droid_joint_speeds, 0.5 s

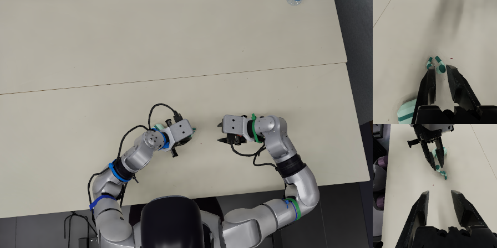R joints -30 -69 15 -11 31 30 73, 261 -146 109, 9 70 -71, 99 -15 -2, 35. L joints -50 22 -38 -16 -20 73 -36, 276 -50 50, 18 -67 -72, -96 -27 1, 16. Camera 91 -23 1089, 21 -3 -98, -11 -99 0

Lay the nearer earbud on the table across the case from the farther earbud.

[0.00, 0.00, 0.00, 0.00, 0.00, 0.00, 0.00, 0.56, 0.30, 0.20, 0.42, -0.37, -0.04, 0.27, 0.10, 1.00]
